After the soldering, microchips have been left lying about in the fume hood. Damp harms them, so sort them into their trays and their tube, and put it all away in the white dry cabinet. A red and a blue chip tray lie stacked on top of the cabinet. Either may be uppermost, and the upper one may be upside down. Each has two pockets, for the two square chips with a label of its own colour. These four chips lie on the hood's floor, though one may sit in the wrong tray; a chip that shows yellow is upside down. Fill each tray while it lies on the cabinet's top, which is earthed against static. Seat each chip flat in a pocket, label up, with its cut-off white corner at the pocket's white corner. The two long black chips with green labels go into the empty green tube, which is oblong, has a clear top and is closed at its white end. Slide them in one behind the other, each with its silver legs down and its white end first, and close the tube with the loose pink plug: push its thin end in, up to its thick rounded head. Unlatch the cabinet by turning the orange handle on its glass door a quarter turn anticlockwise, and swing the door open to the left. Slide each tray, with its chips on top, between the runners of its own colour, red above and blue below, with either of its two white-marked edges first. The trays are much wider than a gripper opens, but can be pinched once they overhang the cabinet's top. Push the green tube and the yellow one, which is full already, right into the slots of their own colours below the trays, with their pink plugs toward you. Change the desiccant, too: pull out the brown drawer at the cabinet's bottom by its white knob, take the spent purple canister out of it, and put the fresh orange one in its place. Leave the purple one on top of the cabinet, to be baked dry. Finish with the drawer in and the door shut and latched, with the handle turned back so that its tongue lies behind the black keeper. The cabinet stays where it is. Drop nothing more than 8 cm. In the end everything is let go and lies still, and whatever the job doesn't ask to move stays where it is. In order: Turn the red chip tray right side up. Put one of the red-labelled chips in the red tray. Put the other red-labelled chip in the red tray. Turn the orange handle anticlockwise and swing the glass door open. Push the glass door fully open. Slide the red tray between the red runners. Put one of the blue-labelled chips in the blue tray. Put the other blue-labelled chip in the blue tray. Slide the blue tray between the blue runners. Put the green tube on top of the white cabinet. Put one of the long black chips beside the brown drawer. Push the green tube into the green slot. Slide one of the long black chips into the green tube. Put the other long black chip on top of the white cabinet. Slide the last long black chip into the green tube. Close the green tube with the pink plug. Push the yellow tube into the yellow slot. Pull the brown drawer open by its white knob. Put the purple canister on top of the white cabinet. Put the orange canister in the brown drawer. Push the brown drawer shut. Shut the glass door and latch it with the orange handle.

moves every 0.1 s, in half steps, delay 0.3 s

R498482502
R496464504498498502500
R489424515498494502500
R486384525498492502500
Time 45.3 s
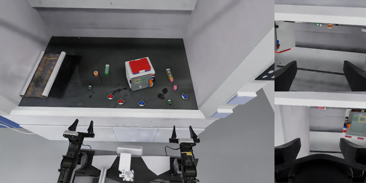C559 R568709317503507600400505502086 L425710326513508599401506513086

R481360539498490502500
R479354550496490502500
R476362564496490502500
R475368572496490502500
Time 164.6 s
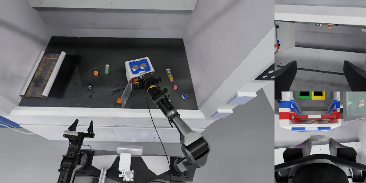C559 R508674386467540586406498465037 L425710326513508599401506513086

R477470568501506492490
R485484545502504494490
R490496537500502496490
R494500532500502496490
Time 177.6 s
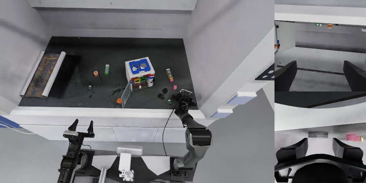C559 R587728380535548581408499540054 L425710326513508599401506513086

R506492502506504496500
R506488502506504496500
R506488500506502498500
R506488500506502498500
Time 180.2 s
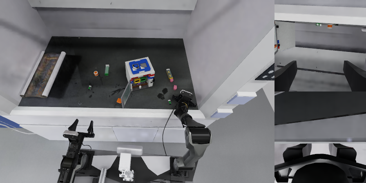C559 R588728380538546581409500542037 L425710326513508599401506513086

R424416561517476521490
R407412570518470523490
R399408575518466523490
R397402575513462517490
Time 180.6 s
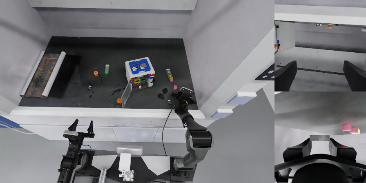C559 R583718385529543585407492536037 L425710326513508599401506513086

R401400573511462513490
R403404571507462508490
R406406566504462504490
R408400558502462498490
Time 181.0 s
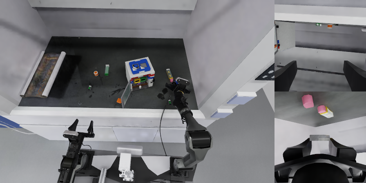C559 R566702398507536593403479515037 L425710326513508599401506513086

R407394550499464492490
R402394535497468488490
R401396523495474484490
R407420512495480484490
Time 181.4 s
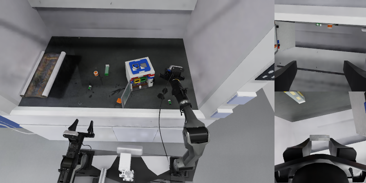C559 R550686409486534593402480493037 L425710326513508599401506513086

R414438506495486488490
R418452502495488490490
R446464500498494496490
R452474499500494496490
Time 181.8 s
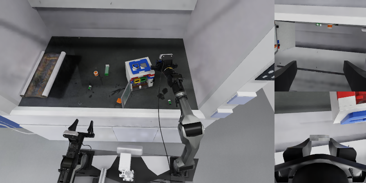C559 R534673413477540589403490479037 L425710326513508599401506513086

R452480501502496496490
R450480503502496496490
R456480501502496498490
R464478498504498498490
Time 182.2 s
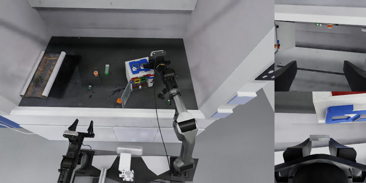C559 R524672413475544586403495475037 L425710326513508599401506513086

R478474497
R484474499506500502490
R486472499506500502490
R488474499
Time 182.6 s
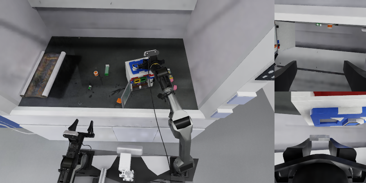C559 R516674414475547585404499472037 L425710326513508599401506513086

R486474497504498502490
R486474497
R488472497
R494470494506500502490
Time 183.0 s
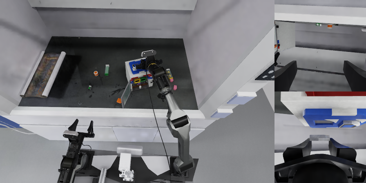C559 R513675414475547584404500471037 L425710326513508599401506513086

R500468494506500502490
R504466496506500504490
R504466496508502503490
R504466496508502503490
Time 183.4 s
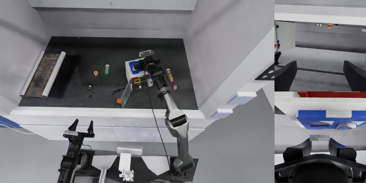C559 R511676414474548584405501470037 L425710326513508599401506513086

R504468496506500504490
R502472496506500504490
R502474496506500504490
R502484496
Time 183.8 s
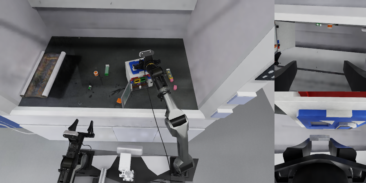C559 R512675415475548584404501471037 L425710326513508599401506513086

R502492498
hold
R500508502
R500510502
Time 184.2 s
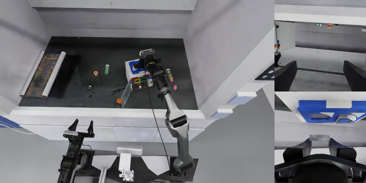C559 R512671414474544586404500471037 L425710326513508599401506513086

R500508502
R500508502
R500506502
hold
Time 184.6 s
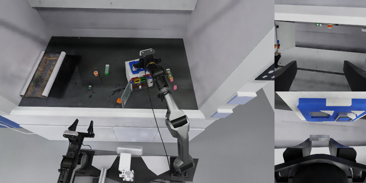C559 R512671414474545586404500471037 L425710326513508599401506513086

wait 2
R500510502
R500518504
R500528504
R500528502
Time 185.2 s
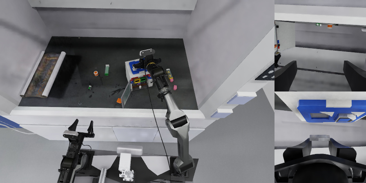C559 R512672414474545586404500471037 L425710326513508599401506513086

R500520500
R502506498
R502500498
R504500498
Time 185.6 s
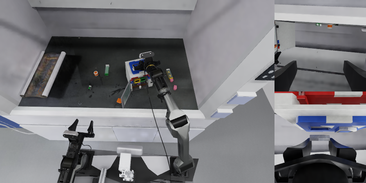C559 R512680415474547584404499471037 L425710326513508599401506513086

R504502498
R504504498
R504502498
R502504498
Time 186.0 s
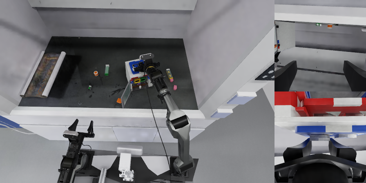C559 R511682415473546585404499471037 L425710326513508599401506513086

R502508498
R502508498
R502508498
R502508498
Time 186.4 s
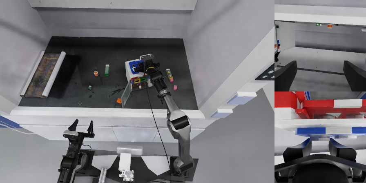C559 R512682415473544586404498471037 L425710326513508599401506513086

R502508498
R502508498
R502508498
R502506498
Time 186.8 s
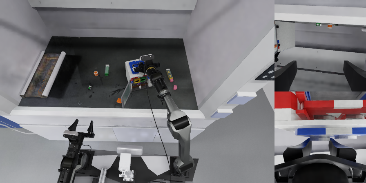C559 R512682415473544586404498471037 L425710326513508599401506513086

hold
hold
hold
R500502496
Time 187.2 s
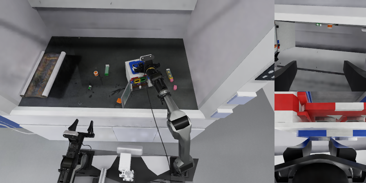C559 R512682415474544586404499471037 L425710326513508599401506513086

R501504492
R503506484
R505506478
R504508474
R504508474
R502508476
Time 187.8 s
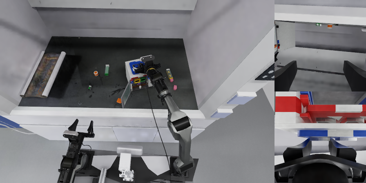C559 R513682412474545586404500471037 L425710326513508599401506513086

R501510478
R501510482498500500490
R499510484
R499508486
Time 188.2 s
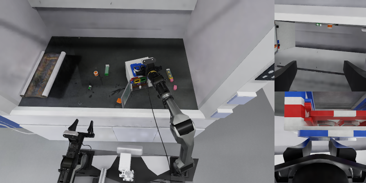C559 R515682408474544586404500471037 L425709326513508599401506513086

R499508486
R497506490
R498504494
R496504498
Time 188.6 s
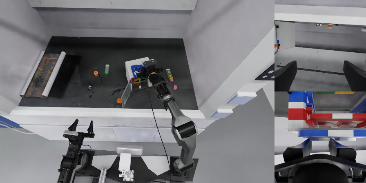C559 R516683405475545586404500472037 L425709326513508599401506513086

R496504500
R494504500
R494504500
R494504500
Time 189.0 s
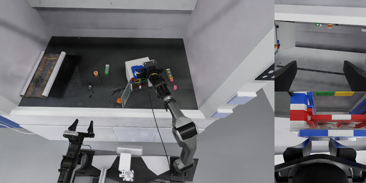C559 R516683404475545586404500472037 L425709326513508599401506513086

R496504500
R496502500
R496502500
hold
hold
R500502502500500500514
R500502502500500500511
R500502502500500500508
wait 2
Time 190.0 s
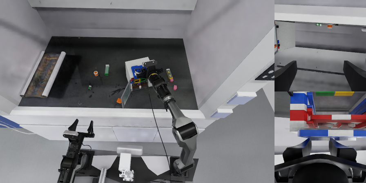C559 R515682404474545586404500471047 L425709326513508599401506513086

hold
R504494496
R505486492
R508472477498500502500
R512458463498500504500
R511452449497502516500
R508458441496502526500
R504472442492504537500
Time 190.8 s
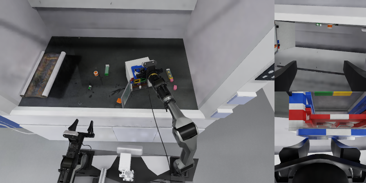C559 R516680402474545585404499472047 L425709326513508599401506513086

R502482444491506545500
R499486454493508549500
R499488460495510548500
R498494468497510550495
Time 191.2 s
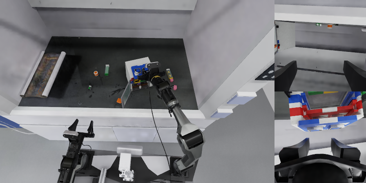C559 R516675392469544584405483474047 L425709326513508599401506513086

R496498472499510550495
R495502478501510550495
R493504482503510550500
R493506488503510550500
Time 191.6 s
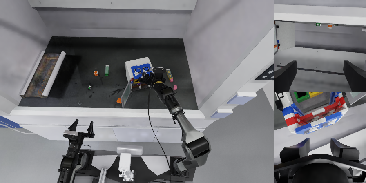C559 R516675386464537585411459480043 L425709326513508599401506513086

R495508490503510548500
R500508494503510548500
R500508494503510550500
R500508496503508550500
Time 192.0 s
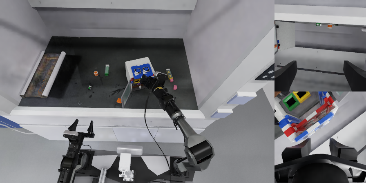C559 R515677382461527588424437486040 L425709326513508599401506513086

R500508496505508546500
R500508500503508544500
R500508502501508544500
R500512506499508546500
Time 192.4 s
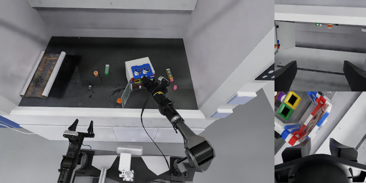C559 R515680381461516591443418491040 L425709326513508599401506513086

R501520508497508546500
R497528514495510544500
R497534516493510543500
R499528514494508528500
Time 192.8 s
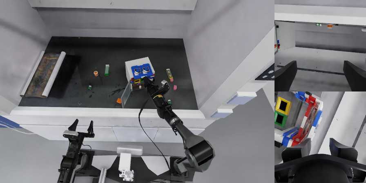C559 R515680380463506593466406492040 L425709326513508599401506513086

R499526514495506522500
R497526514497506520500
R495528514495506522500
R497528512495506516500
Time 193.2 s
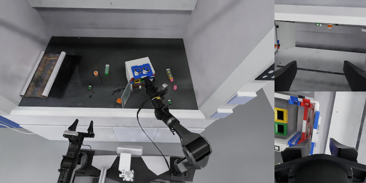C559 R515682381467502594485401496040 L425709326513508599401506513086

R497526512497504514500
R499524512497504512500
R499522510498504506500
R498518506
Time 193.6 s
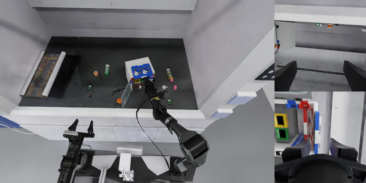C559 R515684382469499595498400498040 L425709326513508599401506513086

R498516506
R496516506
R496516506
R498512504
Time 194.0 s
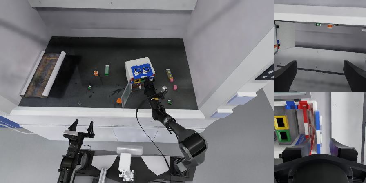C559 R515685383471498596503400499040 L425709326513508599401506513086

R498506502
hold
hold
hold
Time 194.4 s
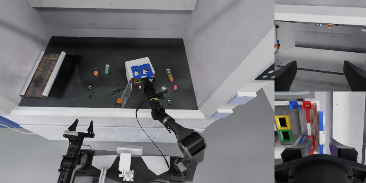C559 R514687383471499596501400499040 L425709326513508599401506513086

hold
R498498504
R497496510
R495494520
R492490529
R494490526
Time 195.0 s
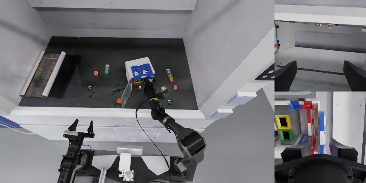C559 R514688384471500596500400500040 L425709326513508599401506513086

R496492524
R497492520
R497490520
R497488520
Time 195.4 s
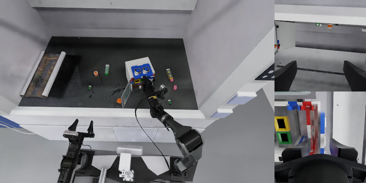C559 R513688387471499596500400499040 L425709326513508599401506513086

R499488516
R499488514
R499488514
R499488512
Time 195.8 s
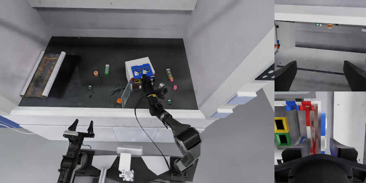C559 R512688390472499596501400500040 L425709326513508599401506513086

R501488508
R500488504
R500488504
R502488504
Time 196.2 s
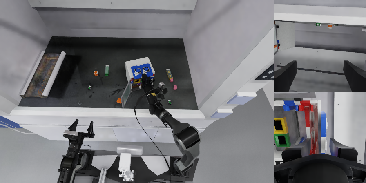C559 R512688391472500596501400500040 L425709326513508599401506513086

R502490502
R500494500
R500494500
R500494498
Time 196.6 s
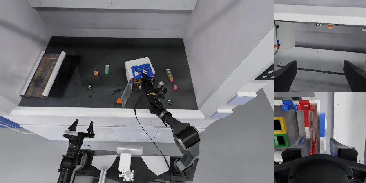C559 R512687392472500596500400500040 L425709326513508599401506513086

R500496498
R500496498
R500496498
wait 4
R500498500500500502460
R500498500500500502460
R500498500500500502476
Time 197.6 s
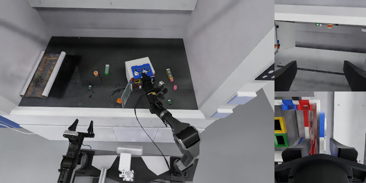C559 R512687392471500596500400500040 L425709326513508599401506513086

R500504500498500500493
R500502500500500500492
R500502500500500500492
hold
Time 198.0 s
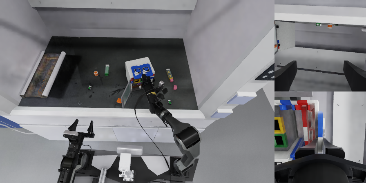C559 R512686392471499596500400499009 L425709326513508599401506513086

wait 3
R502494498
R502486496
R505484482502500502492
R508480469502498500492
R510486447
R511490431502496502492
R513494419
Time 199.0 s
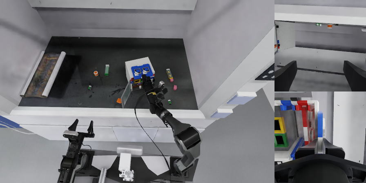C559 R512686390471500596500400500009 L425709326513508599401506513086

R514498415504496502492
R513508423
R513518431504498502492
R509538455
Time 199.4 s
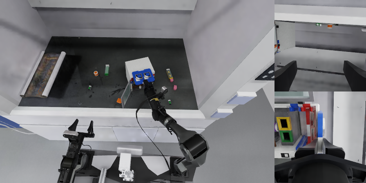C559 R514686377468501595500400501009 L425709326513508599401506513086

R506548476
R503534490506500504492
R498530502506500502492
R492528507506500500492
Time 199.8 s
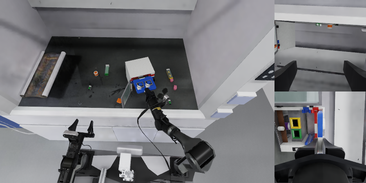C559 R517692368467502594500400502009 L425709326513508599401506513086

R493528509
R495524508
R494520506
R494514506506498500492
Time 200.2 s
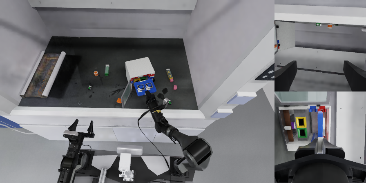C559 R517697368467501595501400502009 L425709326513508599401506513086

R494512506
R497512508
R499512512
R501508510
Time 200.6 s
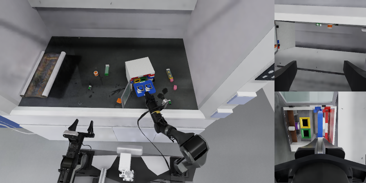C559 R516701368466501594501400502009 L425709326513508599401506513086

R503502508
R502496506506502500492
R502494506506502500492
R502494506506502500492
